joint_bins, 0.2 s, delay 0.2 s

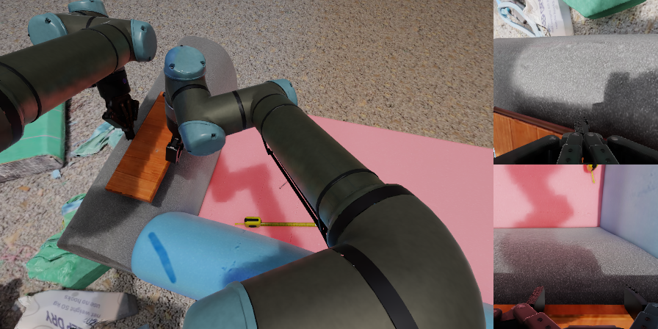R joints 123 -46 70 -121 -78 -54, 551 281 368, -4 23 -97, -100 2 4, 87. L joints 95 -54 79 -84 -101 97, 551 427 384, -47 -22 -85, 88 -4 -48, 0. Camera 196 6 1024, 46 11 -88, 24 -97 0

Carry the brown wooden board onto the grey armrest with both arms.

130 131 123 130 128 130 254 131 128 127 129 129 130 0
